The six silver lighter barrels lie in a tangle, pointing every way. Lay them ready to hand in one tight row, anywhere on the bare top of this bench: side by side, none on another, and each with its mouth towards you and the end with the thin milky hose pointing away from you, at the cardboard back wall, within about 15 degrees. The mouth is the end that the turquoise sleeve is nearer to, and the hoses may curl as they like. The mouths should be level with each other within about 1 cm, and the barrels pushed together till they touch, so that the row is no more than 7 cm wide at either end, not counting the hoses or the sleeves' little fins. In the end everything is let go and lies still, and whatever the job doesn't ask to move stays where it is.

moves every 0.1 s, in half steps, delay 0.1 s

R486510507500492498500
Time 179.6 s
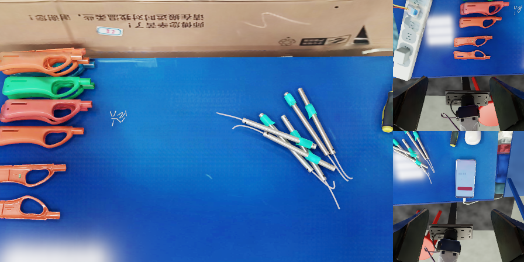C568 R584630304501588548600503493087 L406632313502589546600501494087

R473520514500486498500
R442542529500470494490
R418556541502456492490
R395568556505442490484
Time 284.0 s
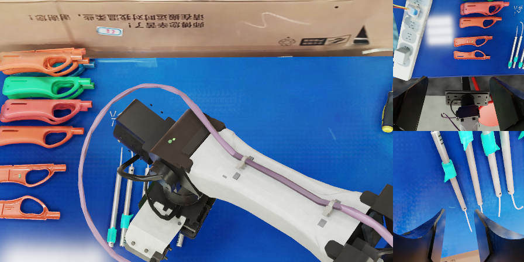C568 R491697303492599493417497556044 L406632313501589546600501494087

R524468493514638505517
R520468495514628507521
R516470497517618509511
R512484501514590505510
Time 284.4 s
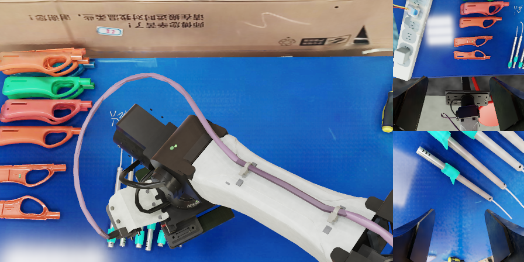C568 R496697300492600498463499593073 L406632313501589546600501494087

R510498503512570501500
R508516506510544497500
R510536505506528492500
R514548503503516490500
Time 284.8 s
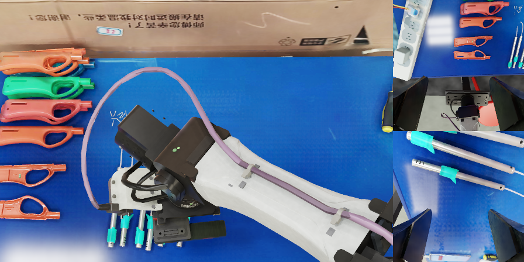C568 R498697299493600500492499600079 L406632313501589546600501494087

R514554503501512488500
R512542505503508490500
R509528510506506494500
R505516512508506496500
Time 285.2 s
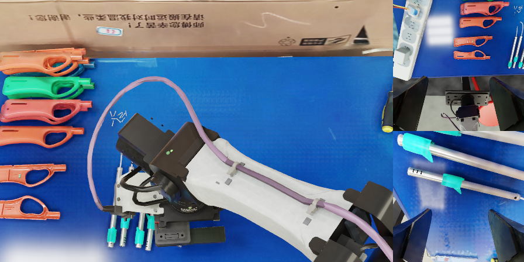C568 R500704297499600496496504600079 L406632313501589546600501494087

R503510514510506497500
R503510514510506497500
R503508514510506497500
R503508514510504497500
R503508514510504499500
R503506514510504499500
R503506514510504499500
R503506512510504497500
R503506512510504497500
R503506512510504497500
R503506512510504497500
R503506514510504497500
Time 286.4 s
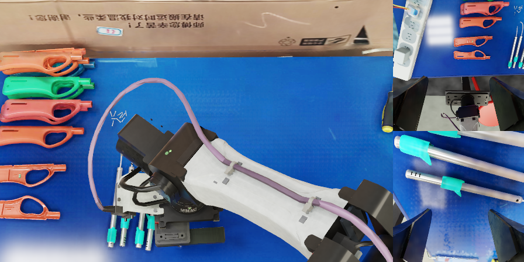C568 R500705297499600496496504600079 L406632313501589546600501494087

R503506510508504500500
R502506506
R502506504
R502502504
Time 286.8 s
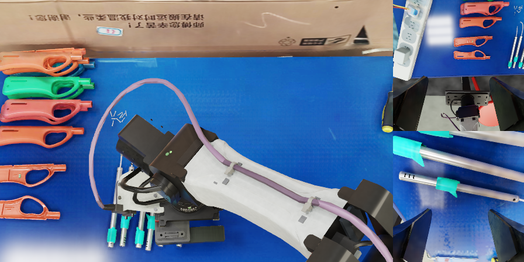C568 R500705298500600498497502600079 L406632313501589546600501494087

R502502504
R502502504
R502502504
R502502504
R502502504
R502502504
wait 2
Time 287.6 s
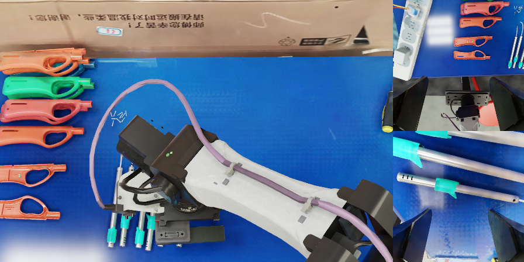C568 R501706298500600499498501600079 L406632313501589546600501494087

hold
hold
hold
hold
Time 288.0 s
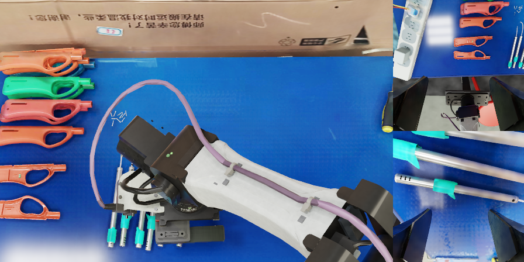C568 R501706299500600500498500600079 L406632313501589546600501494087

R498500500
R496504500
R490504499
R484502499
R468502498
R452500499
R442496499
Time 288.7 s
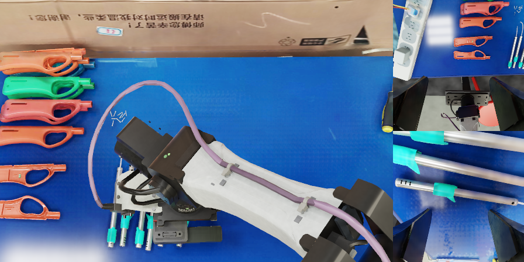C568 R499706299499600500499500600079 L406632313501589546600501494087

R446494497
R452496495
R457498490496500494500
R459498488494500492500
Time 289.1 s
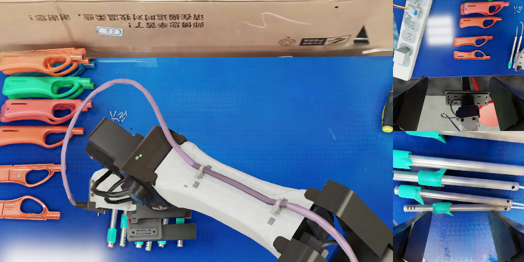C568 R489706300497600502498498600079 L406632313501589546600501494087

R459496486494500492500
R459496486494500492500
R463496486494500492500
R463498486494500492500
